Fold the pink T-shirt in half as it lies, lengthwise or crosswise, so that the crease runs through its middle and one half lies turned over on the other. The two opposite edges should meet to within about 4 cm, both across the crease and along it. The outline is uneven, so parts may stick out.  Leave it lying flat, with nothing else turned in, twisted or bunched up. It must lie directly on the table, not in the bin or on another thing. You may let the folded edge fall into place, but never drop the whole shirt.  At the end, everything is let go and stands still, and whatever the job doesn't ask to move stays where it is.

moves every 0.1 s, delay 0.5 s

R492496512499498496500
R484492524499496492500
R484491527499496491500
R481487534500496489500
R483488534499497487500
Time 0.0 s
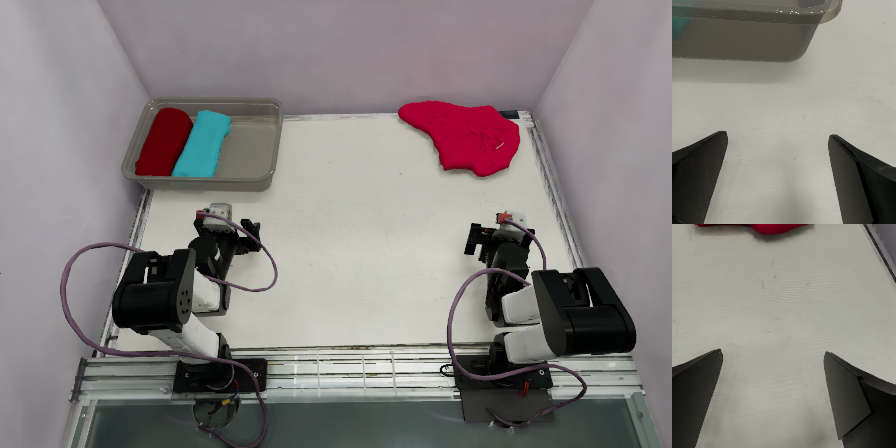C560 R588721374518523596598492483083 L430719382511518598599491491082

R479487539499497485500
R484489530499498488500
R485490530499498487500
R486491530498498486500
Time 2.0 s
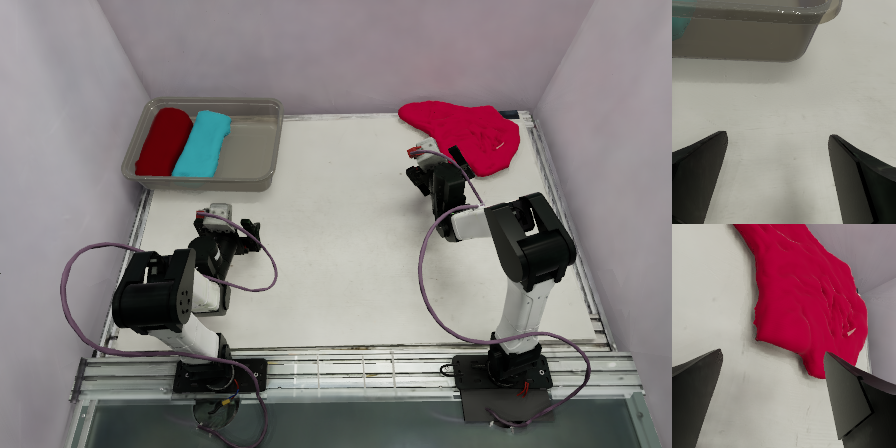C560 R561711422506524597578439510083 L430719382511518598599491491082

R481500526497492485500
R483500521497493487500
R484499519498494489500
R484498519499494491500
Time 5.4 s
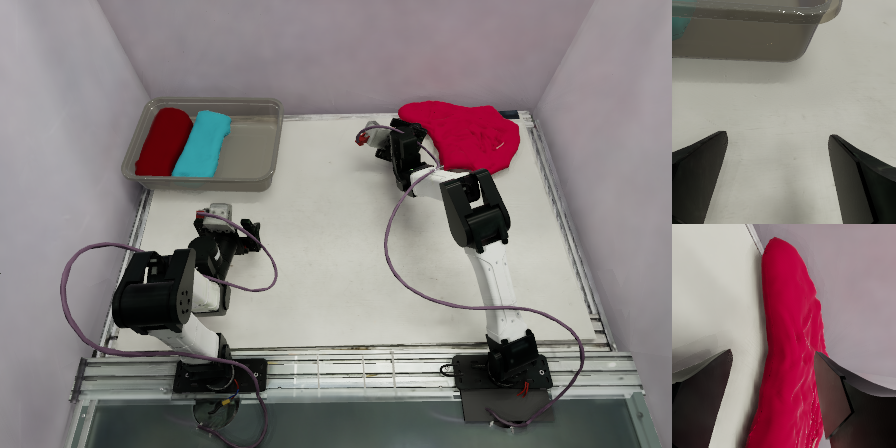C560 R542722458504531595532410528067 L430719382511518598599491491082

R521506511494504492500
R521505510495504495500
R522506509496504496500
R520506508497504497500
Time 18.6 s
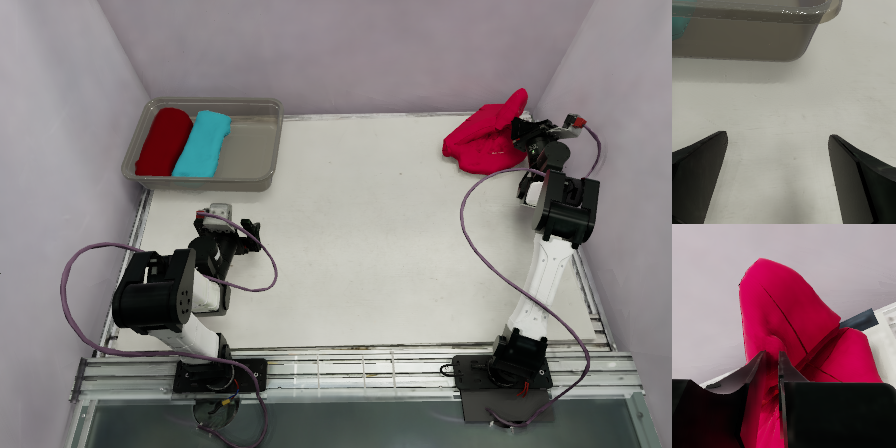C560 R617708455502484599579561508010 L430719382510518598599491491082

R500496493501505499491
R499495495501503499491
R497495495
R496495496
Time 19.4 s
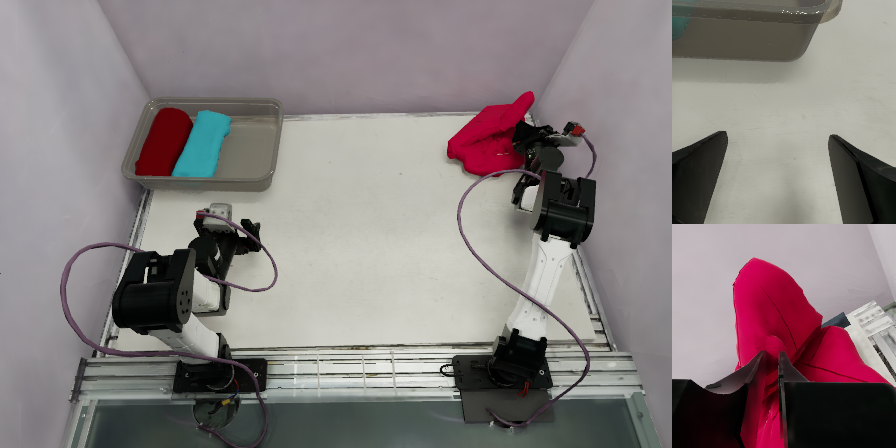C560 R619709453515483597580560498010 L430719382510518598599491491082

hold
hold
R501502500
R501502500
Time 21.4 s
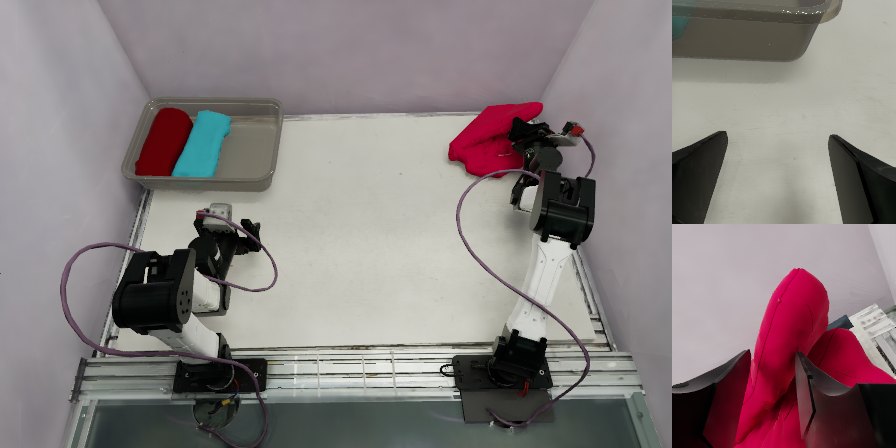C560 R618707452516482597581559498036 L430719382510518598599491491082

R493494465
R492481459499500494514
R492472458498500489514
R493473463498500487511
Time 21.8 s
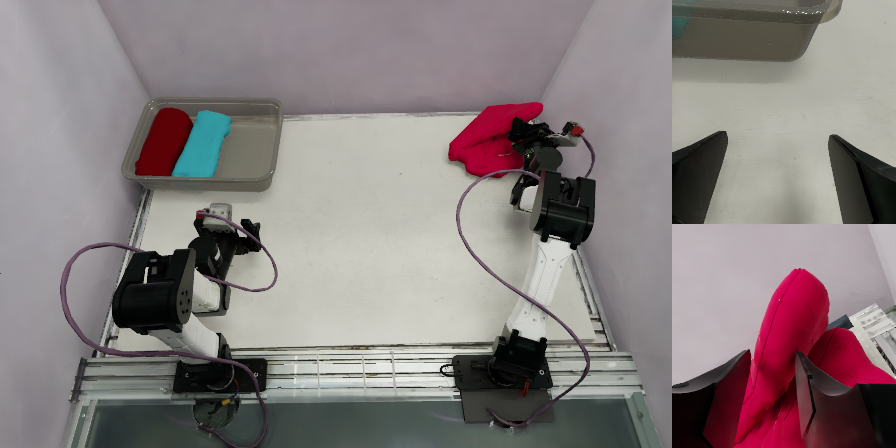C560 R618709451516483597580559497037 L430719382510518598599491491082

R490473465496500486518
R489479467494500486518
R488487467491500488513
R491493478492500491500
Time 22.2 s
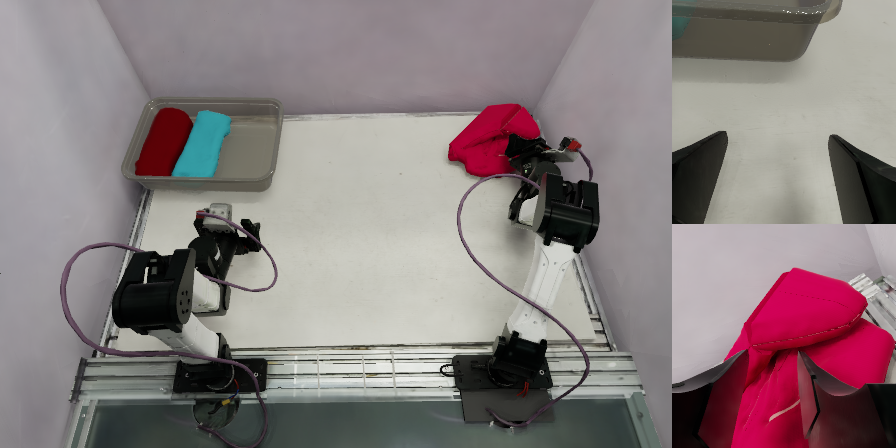C560 R615709437517489598582557492050 L430719382510518598599491491082

R488489476490500491515
R483488471487500490515
R484496475487500492511
R487497486491499494500
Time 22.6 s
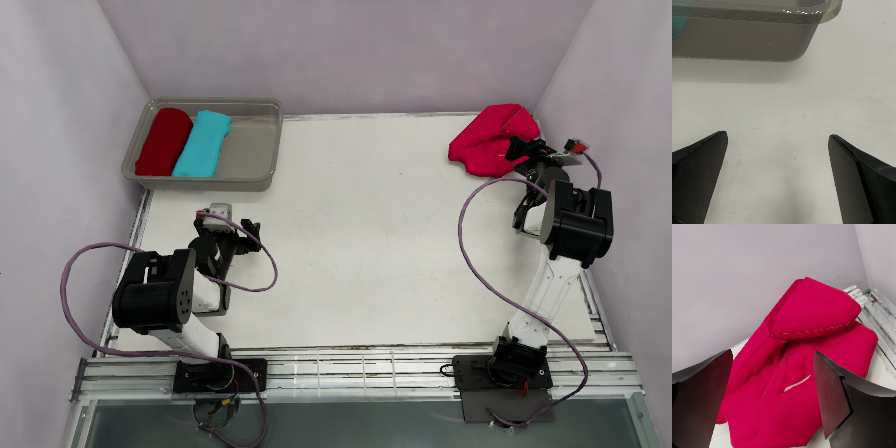C560 R613699427517488598588546490067 L430719382510518598599491491082

R493511498492500498500
R497530500489500501500
R497529501490500502500
R496524501492500502500
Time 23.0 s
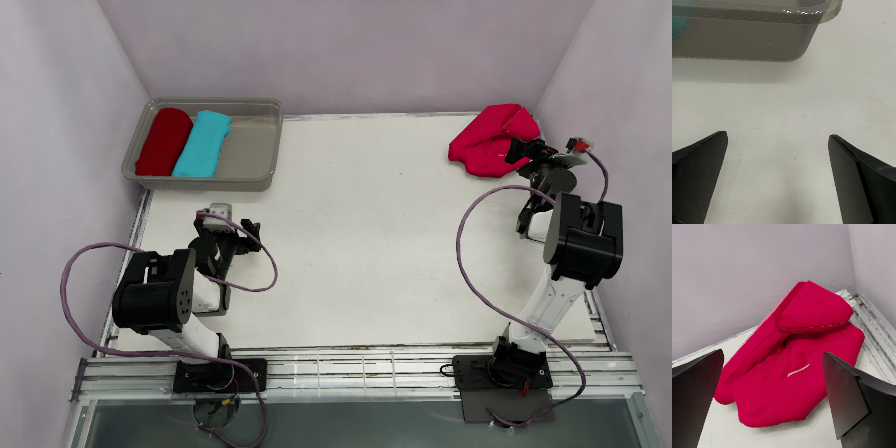C560 R609689419516490598592537489082 L430719382510518598599491491082

R496521501494500501500
R497517501495500501500
R499510500
R501503499
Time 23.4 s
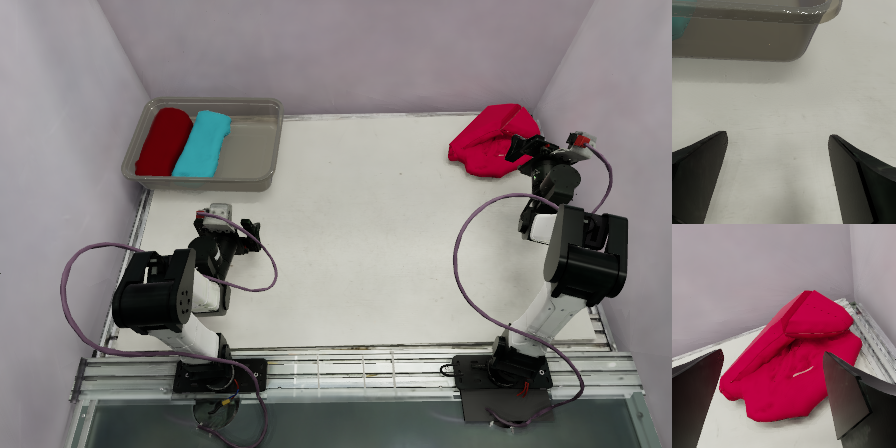C560 R609689418516492598593535488082 L430719382510518598599491491082

R501498499
R501497500
R501496500
R501496500
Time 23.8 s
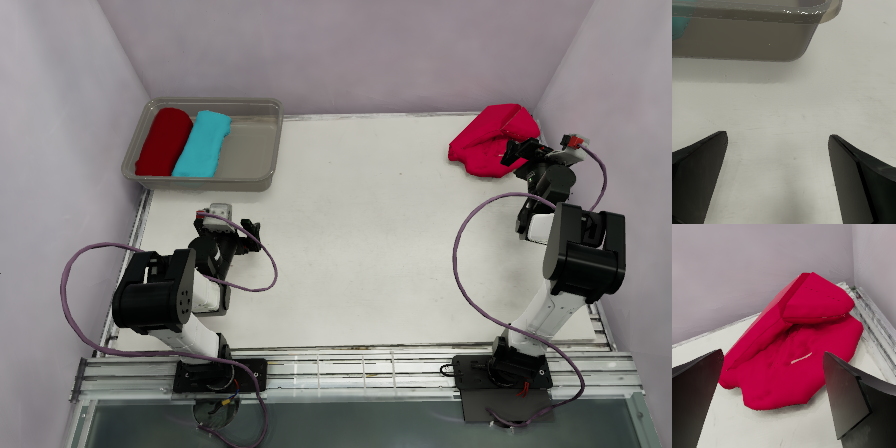C560 R608695419516498599593535486082 L430719382510518598599491491082

R501496500
R501496500
R501496500
R501496500
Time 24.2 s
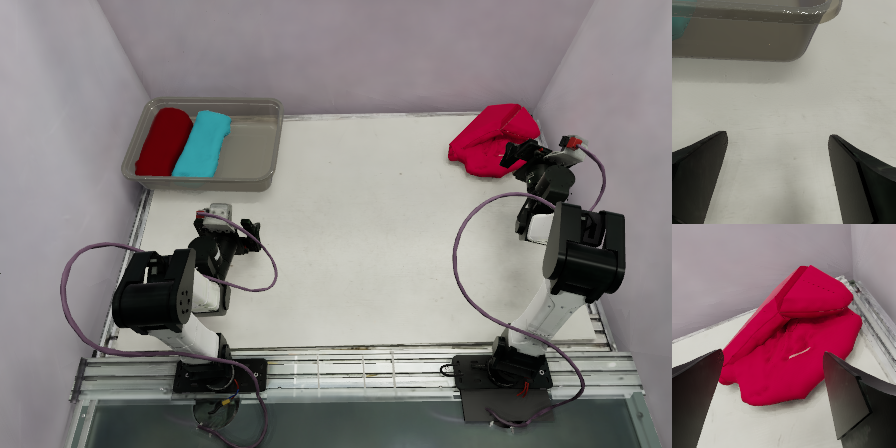C560 R608695418516499599593535485082 L430719382510518598599491491082

R501496500
R501496500
R501496500
R500496500
R500497500
R500497500
R500498500
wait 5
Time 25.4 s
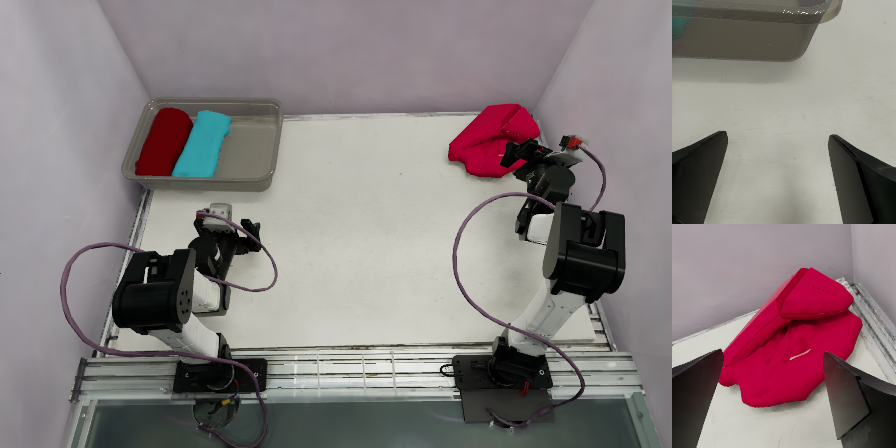C560 R608695418516498599593535486082 L430719382510518598599491491082

hold
hold
hold
hold
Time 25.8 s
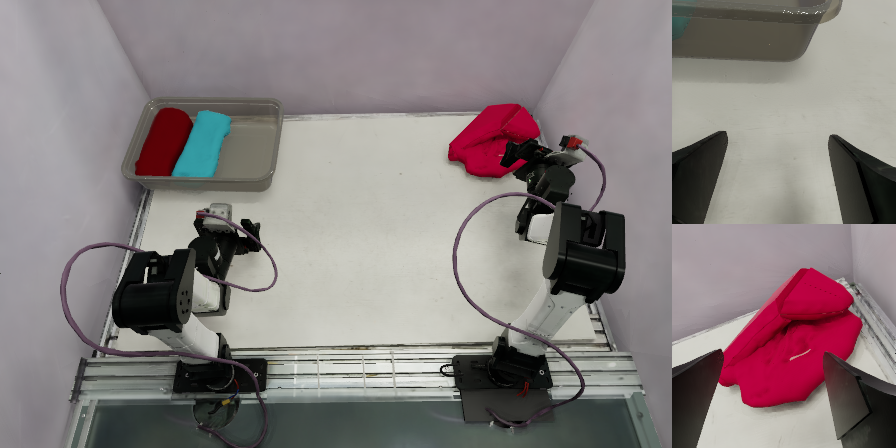C560 R608695418516498599593535486082 L430719382510518598599491491082

hold
hold
hold
hold
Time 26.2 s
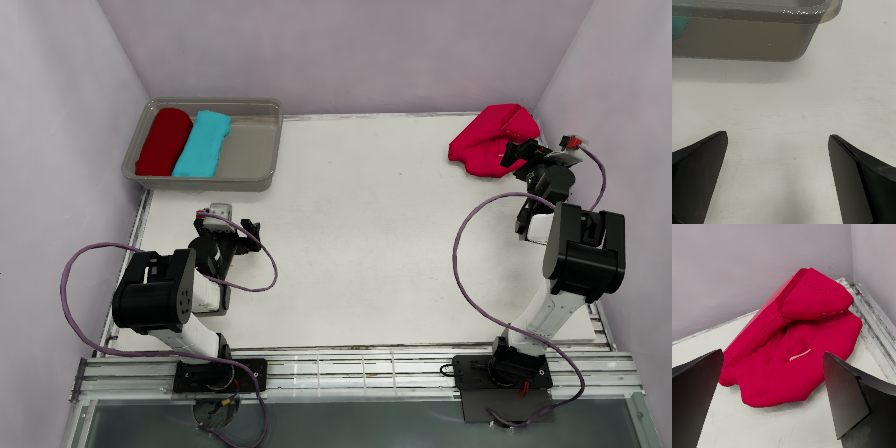C560 R608695418516498599593535486082 L430719382510518598599491491082

done
